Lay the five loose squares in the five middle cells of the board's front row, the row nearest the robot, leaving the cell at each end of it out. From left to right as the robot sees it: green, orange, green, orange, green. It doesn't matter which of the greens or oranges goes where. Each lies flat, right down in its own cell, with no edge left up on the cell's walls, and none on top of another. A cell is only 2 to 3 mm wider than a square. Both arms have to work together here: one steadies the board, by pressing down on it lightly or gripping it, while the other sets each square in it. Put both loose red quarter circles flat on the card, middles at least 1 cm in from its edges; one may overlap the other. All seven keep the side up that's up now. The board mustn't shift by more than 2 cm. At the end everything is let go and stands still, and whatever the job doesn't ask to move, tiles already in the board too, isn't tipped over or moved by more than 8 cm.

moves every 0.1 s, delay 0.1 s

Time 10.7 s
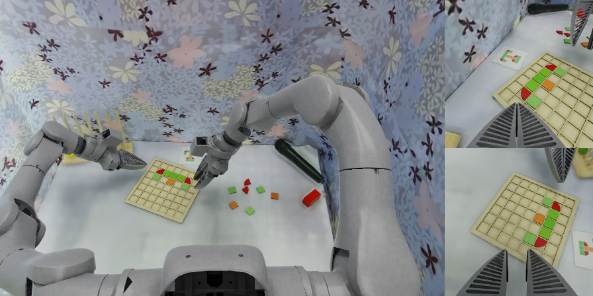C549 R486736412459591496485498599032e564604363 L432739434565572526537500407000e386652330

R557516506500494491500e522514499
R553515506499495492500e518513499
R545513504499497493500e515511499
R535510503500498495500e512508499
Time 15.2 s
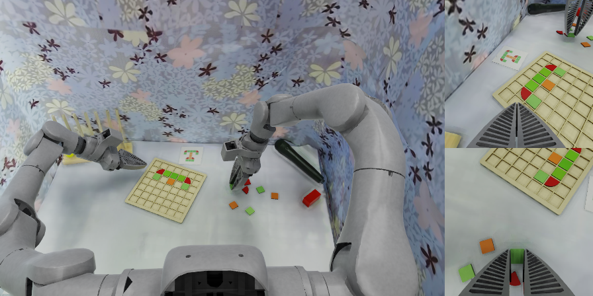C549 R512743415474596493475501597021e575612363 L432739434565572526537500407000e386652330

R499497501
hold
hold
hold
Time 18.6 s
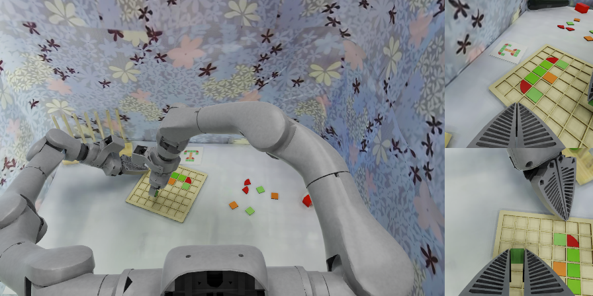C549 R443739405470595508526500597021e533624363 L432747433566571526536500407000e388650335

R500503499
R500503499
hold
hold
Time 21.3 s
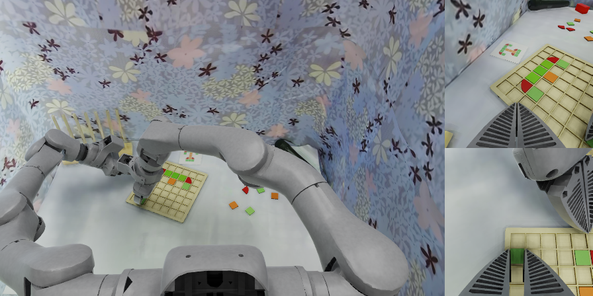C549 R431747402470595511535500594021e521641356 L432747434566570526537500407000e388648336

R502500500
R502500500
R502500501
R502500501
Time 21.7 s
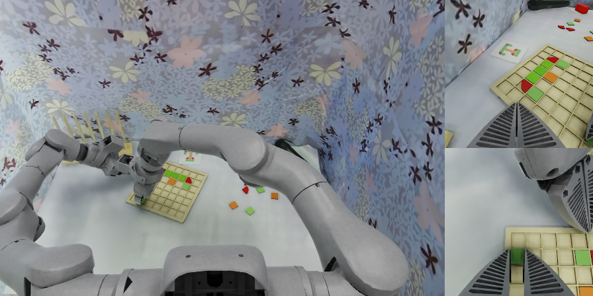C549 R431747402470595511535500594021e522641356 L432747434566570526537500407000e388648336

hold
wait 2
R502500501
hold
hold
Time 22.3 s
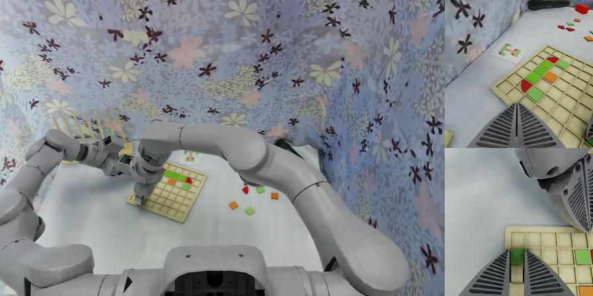C549 R432747401470595510534501594021e522641356 L432747434566570526537500407000e388648336

hold
hold
hold
R501500502
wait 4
R500500500500502500500
hold
hold
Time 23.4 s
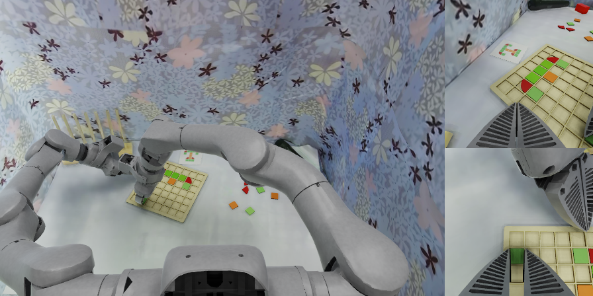C549 R433747403471595512536499593021e522641356 L432747434566570526537500407000e388648336

R497500496
R497500496
R498500497
R499500498
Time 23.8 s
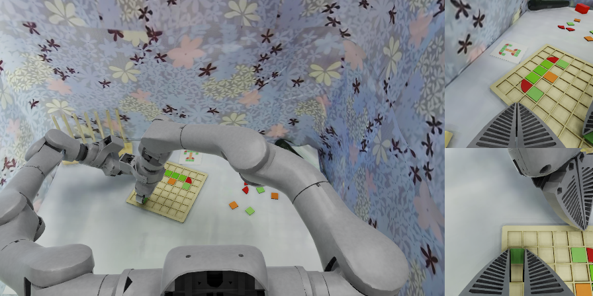C549 R432747402471595511536500593021e522641356 L432747434566570526537500407000e388648336

hold
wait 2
R499500499
R498500498
R499500498
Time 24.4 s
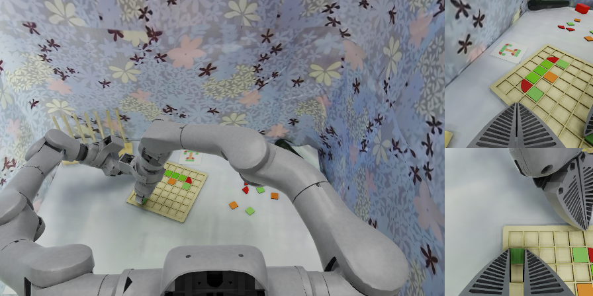C549 R432747402471595511536500593021e522641356 L432747434566570526537500407000e388648336

R499500498
hold
hold
hold
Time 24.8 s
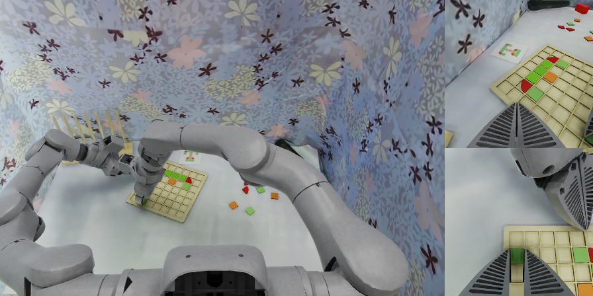C549 R432747402471595511536500593021e522641356 L432747434566570526537500407000e388648336

R499500499500501500514
R499500499500501500512
R500500500500500500508
hold
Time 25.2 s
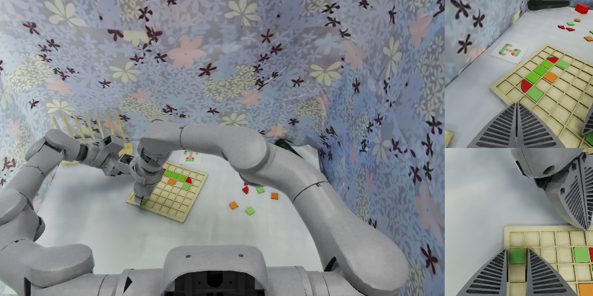C549 R432747402471595512537500593031e522640356 L432747434566570526537500407000e388648336

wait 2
R501491500
R502482499
R506468502
R510461504
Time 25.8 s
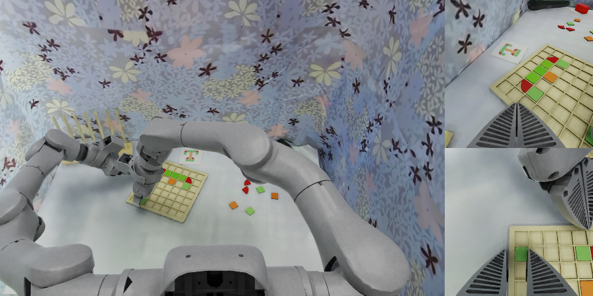C549 R432743399470595510536502593032e524638358 L432747434566570526537500407000e388648336

R515458503
R519459501
R514474504
R507489507
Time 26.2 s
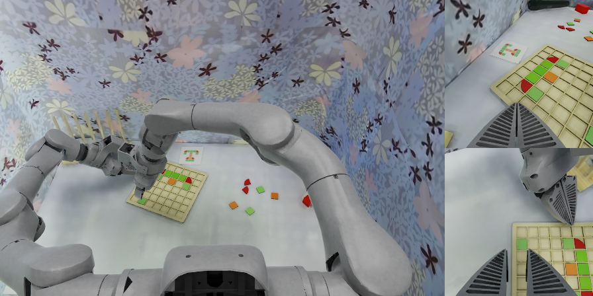C549 R437729398470595510536501593032e531628362 L432747434566570526537500407000e388648336

R502496505
R501497504
R501497504
R500498502
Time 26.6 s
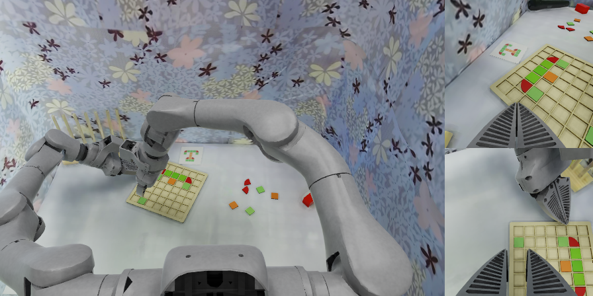C549 R438728399471595511536501593032e532627362 L432747434566570526537500407000e388648336

hold
hold
hold
R502501501e501498500
R506503502501500500500e507494502
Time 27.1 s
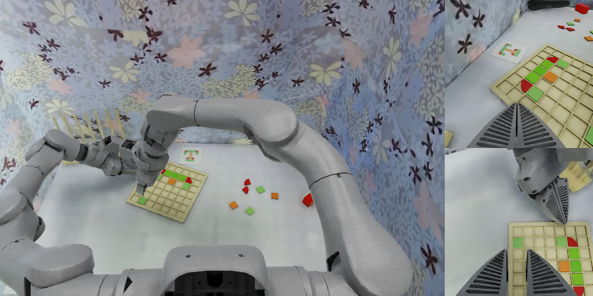C549 R438728399471595511537500593032e533626362 L432747434566570526537500407000e388648336

R514508504502500500500e515488504
R522511506503502500500e522481505
R534513507503504500500e529474505
R546515507502507500500e534469503
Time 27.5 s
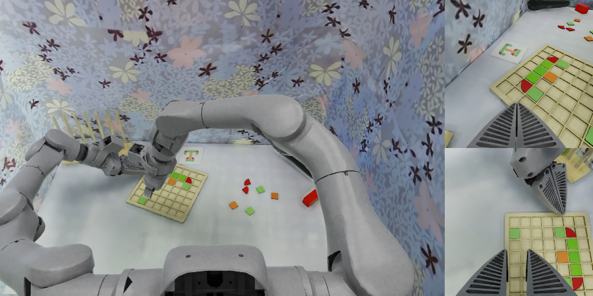C549 R445732399472595513538499592032e539621364 L432747434566570526537500407000e388648336

R558515507500511500500e538466501
R568514507500515500500e540464497
R576511507500519500500e541463493
R580508504499522501500e540463489
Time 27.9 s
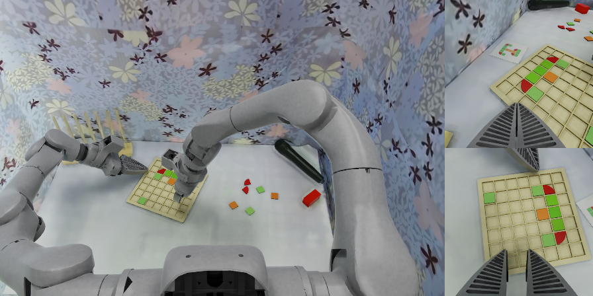C549 R471740400476596516554499584032e554609364 L432747434566570526537500407000e388648336

R579504503500523501500e538466486
R573500501500523500500e533471485
R562498499500521500500e527476485
R547497499501517500500e521482488
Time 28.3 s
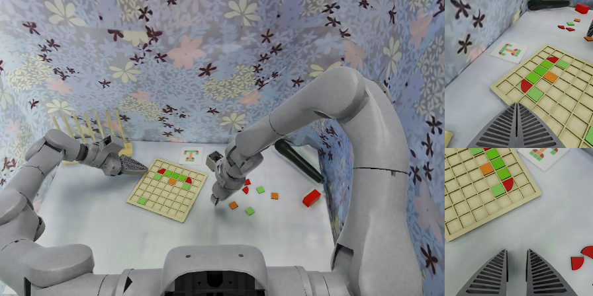C549 R503743400483596520578501563032e567597360 L432747434566570526537500407000e388648336

R528497500502510501500e513489492
R512498502501504501500e506495496
R503499502
hold
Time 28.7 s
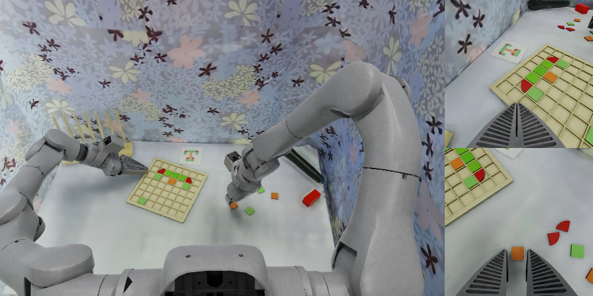C549 R513743399485596523585500553032e572592357 L432747434566570526537500407000e388648336

hold
hold
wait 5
R500506501
R500511501
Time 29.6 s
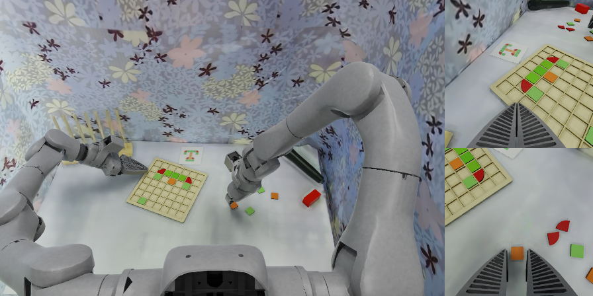C549 R513743400485596523585500553032e572593357 L432747434566570526537500407000e388648336

R500515498
R500515497
R500513498
R501511498e505513503
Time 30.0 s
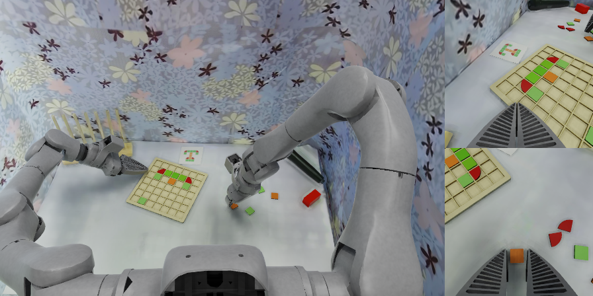C549 R513747400485596523585501552032e572595358 L432747434566570526537500407000e388648336

R501508498e507512502
R498506497
R499504497
R499503497
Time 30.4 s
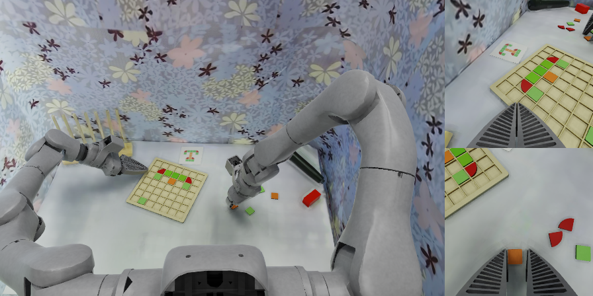C549 R514749400485596524586501552032e574598359 L432747434566570526537500407000e388648336

R499502497
R499502497
R498502497500499499481
R498502497500499499481
R499501497500499500490
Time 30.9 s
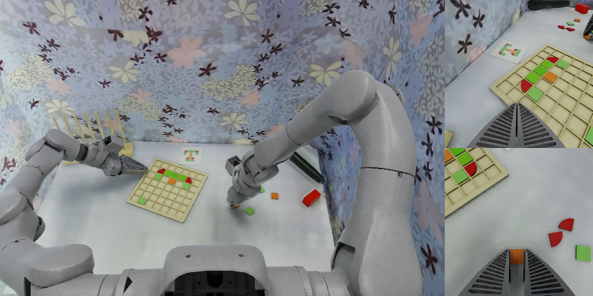C549 R513749400485596524585500552021e574599359 L432747434566570526537500407000e388648336

R499501498500499500493
R499501498499499500493
R500501498499500500493
R500497498
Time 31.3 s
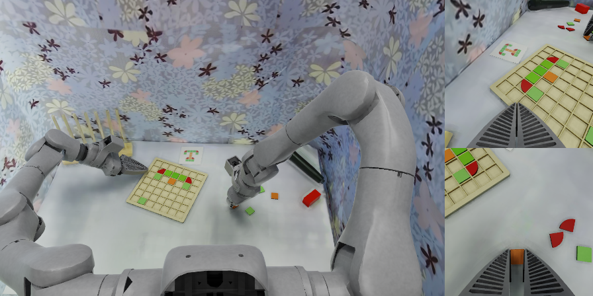C549 R513749400485596524585500553021e574598359 L432747434566570526537500407000e388648336

R500493498
R500483499
R499475502e509486492
R499481504e508491494
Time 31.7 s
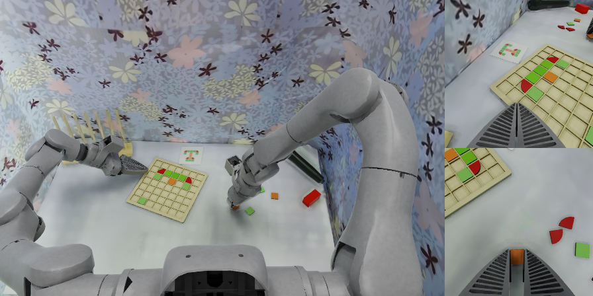C549 R513745399485596523585501553021e574597358 L432747434566570526537500407000e388648336

R501491504
R501496503
R500497503
R500497503
R500497503
R501498502
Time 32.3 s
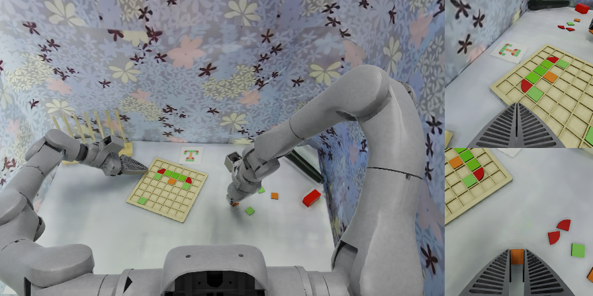C549 R513743399485596523585501553021e576595357 L432747434566570526537500407000e388648336

R500499502
hold
hold
hold
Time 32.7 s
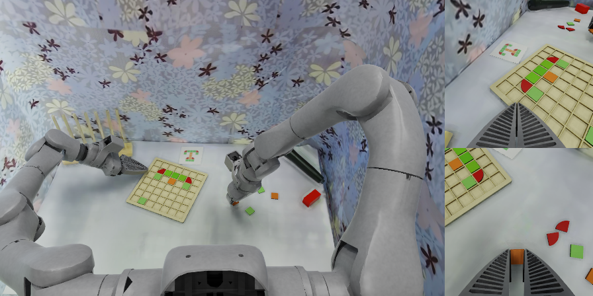C549 R513743400485596523585500553021e575595358 L432747434566570526537500407000e389648336

hold
R485497500501497500508 L499501500
R471495500501494500500
R471497499500494500500 L499502500
R472500498499493500500
R467501498499491500500
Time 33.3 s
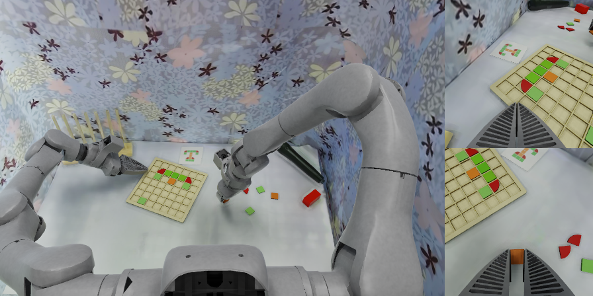C549 R502740400483596523581500559021e569595359 L432747434566570526536500407000e389649336

R465501498500491500500
R465503497500491500500
R464503497500490500500 Le500494503
R466503498500490500500 Le501493503
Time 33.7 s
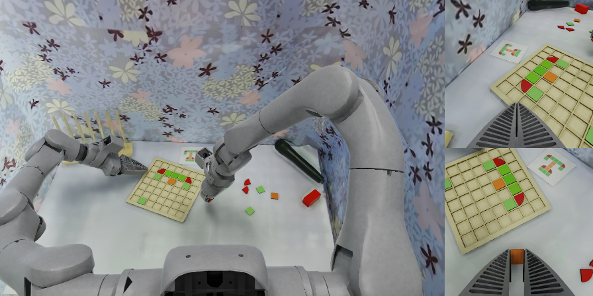C549 R489739400480596522574500567021e562597361 L432746434566570526536500407000e389648336

R500500500500500500500 L500500500
R500500500500500500500 L500500500500500500500
R497499502
R493500501
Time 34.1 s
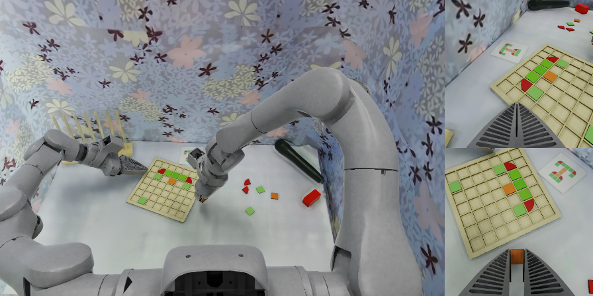C549 R485739400479596521572500570021e559598361 L432747433566570526537500407000e389647337

R499502498
R499502498
R499502498
R499502498
R500502498
hold
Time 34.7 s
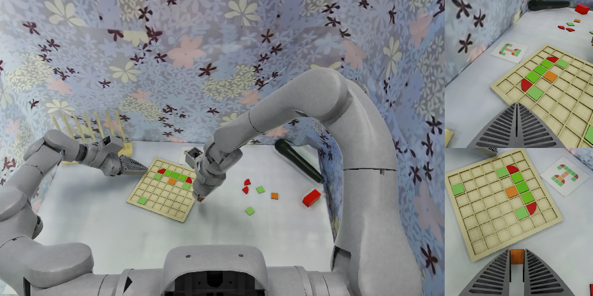C549 R484739401479595521571500571021e557598362 L432747433566570526537500407000e389647336

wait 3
R485499500500497500500 L501499499
R470499500500494500500 L502497499
R470499499500494500500 L502497499
R472501499500493500500 L503497500
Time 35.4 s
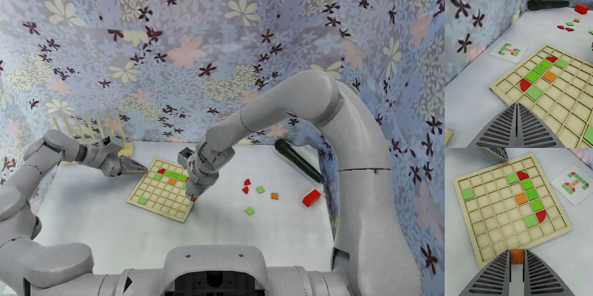C549 R475739400477595520567500575021e552600362 L432746433566570526537500407000e388647336

R467501499500491500500 L505498500
R471501499500492500500 L505498500
R471502498500492500500 L504499500
R467502498500491500500 L502499501
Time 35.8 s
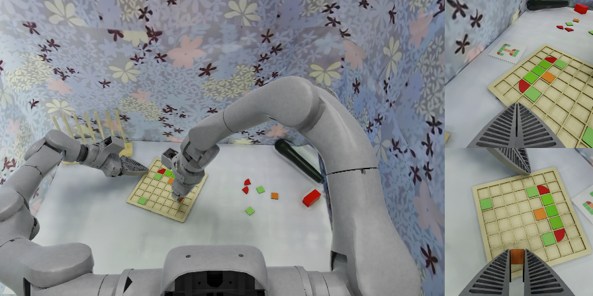C549 R465739400475595518559500581021e545603362 L433747433566570526537500407000e388647335

R470502498500492500500 L502499501
R470505498500492500500e484524502 L502500501
R468506498500491500500e483530502 L502500501
R473509496499493500500 Le501495503
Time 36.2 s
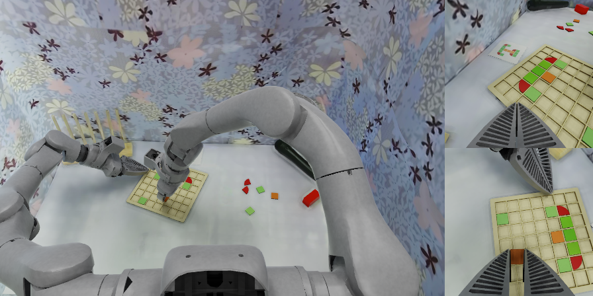C549 R450740400472595515547500589021e537611362 L433747433566570526537500407000e388647335

R479510497499494500500 Le501495504
R482509498500494500500 L499499501
R500500500500500500500 L500500500
R500500500500500500500 L500500500
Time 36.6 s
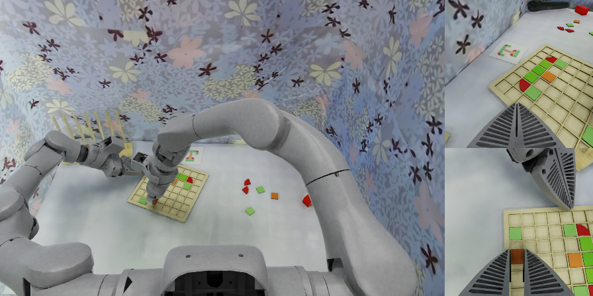C549 R444743398471595512541501591021e532617362 L433747433567570526537500407000e388646336

R497498504
R496499503
hold
hold
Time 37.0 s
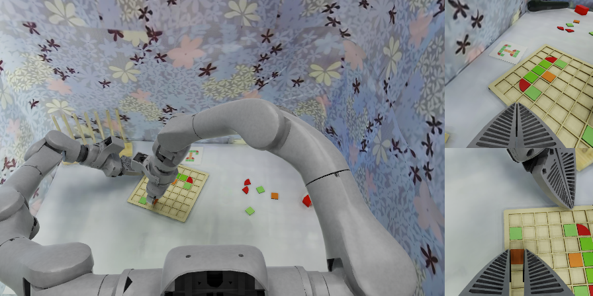C549 R443742399471595512541501591021e531617361 L433747433567570526537500407000e388646336

hold
R496503502
R492505503500498500500
R494506501
R498507501e500519501
R500507501500499499500e503521502
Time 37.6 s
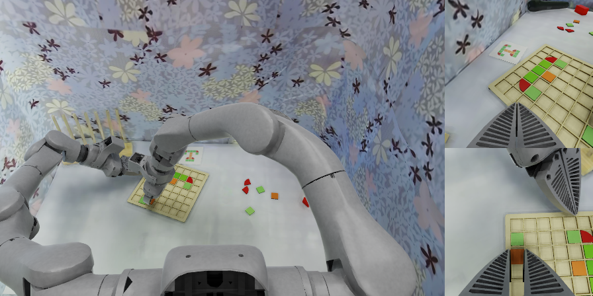C549 R440743399470595512538500593021e530621361 L433747433567570526537500407000e388646336

R501508500 L500501500
R501506501
R499505501
R499505500500499499500e501514500
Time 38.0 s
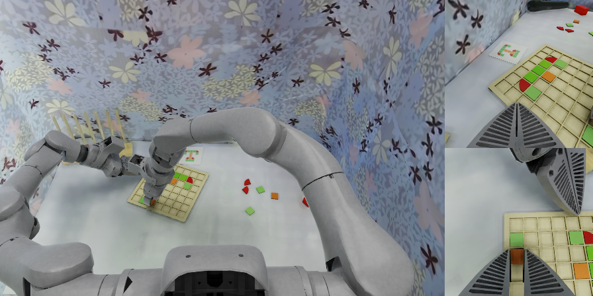C549 R440746400470595512538501592021e530626361 L433747433567570526537500407000e388646336

R500505499e502516500
R503505499
R503503501
R501500502
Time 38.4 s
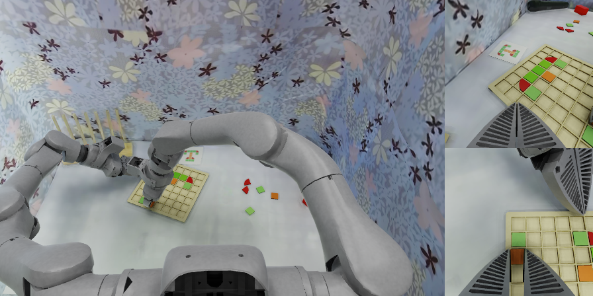C549 R439747399471595511537501593021e530630361 L433747433567570526537500407000e388646336

hold
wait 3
R501499502501502500500
R501499502
R499500498
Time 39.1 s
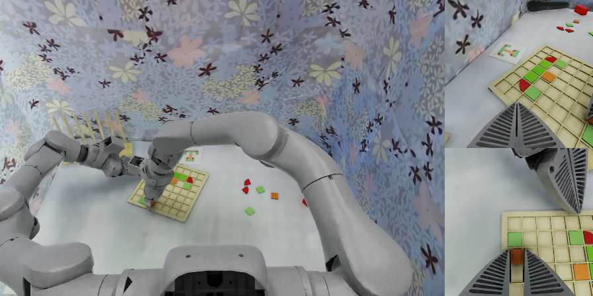C549 R440747400472595512538499593021e530630361 L433747433567570526537500407000e388646336

R498499499
R498499499
hold
hold
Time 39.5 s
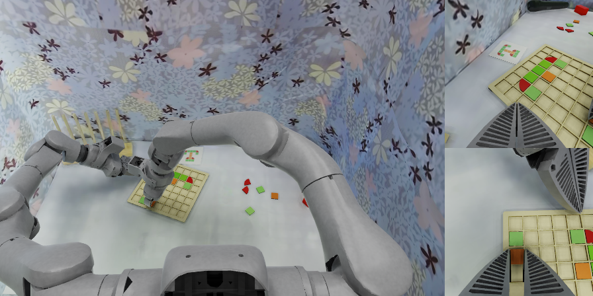C549 R440747400472595512538500592021e530630361 L433747433567570526537500407000e388646336

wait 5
R499500500
hold
hold
hold
hold
R500500500500500500514
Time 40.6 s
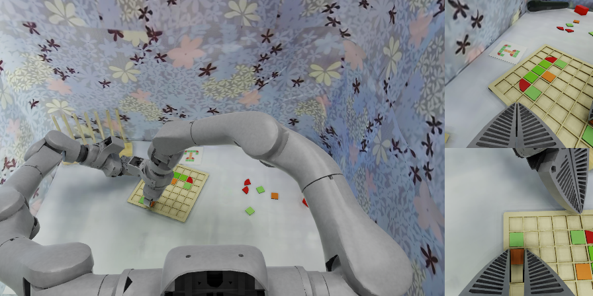C549 R440747400471595512539500592021e530630361 L433747433567570526537500407000e388646336

R500500500499500500512
R500500500499500500508
R501501499
R502502498
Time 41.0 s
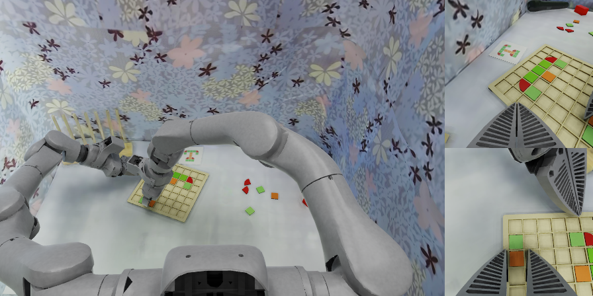C549 R439747400471595512539500592032e530630361 L433747433567570526537500407000e388646336

R502502499
R506490498
R510478496
R521466494
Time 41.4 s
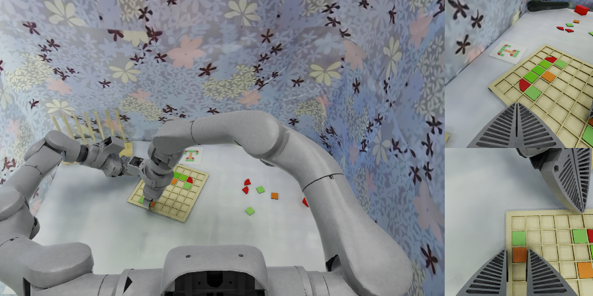C549 R441744397471595511538501592032e533626362 L433747433567570526537500407000e388646336

R532463492
R521474499e529479505
R506487505e513494502
R502497504
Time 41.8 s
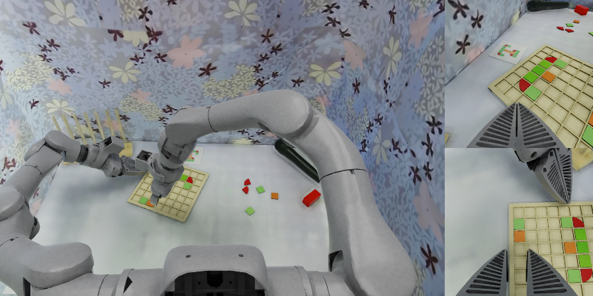C549 R448735395471595511539501592032e542618365 L433747433567570526537500407000e388646336

R502500501
R501500502
R501500502
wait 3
R509503502500501499500e505497500
R534508506500503496500e514489501
R567514511499507493500e527478500
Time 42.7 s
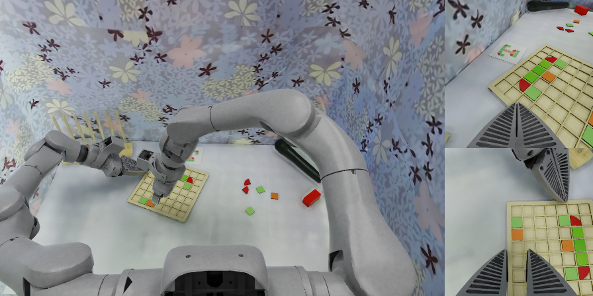C549 R455737396474596511540500592032e546616365 L433747433567570526537500407000e388646336

R592513514498512492500e538468498
R608509509496517492500e545462493
R613504501495520493500e548460488
R607499493495522495500e547461483
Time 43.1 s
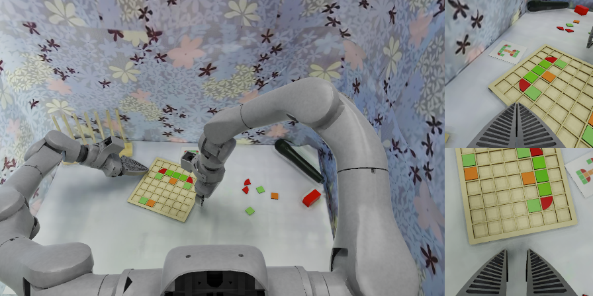C549 R492744399488599510555498583032e558607364 L433747433567570526537500407000e388646336

R591495486496521497500e543466481
R566493484497518499500e534473482
R538494490498512501500e521482487
R513495499500505501500e509491494
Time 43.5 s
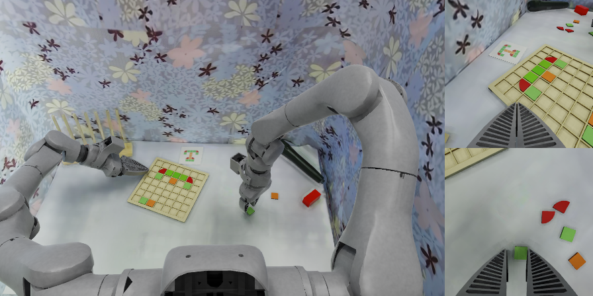C549 R527744393496600505575500567032e573595358 L433747433567570526537500407000e388646336

R500496502
R498498502
R497498502
R497498502
R497498502
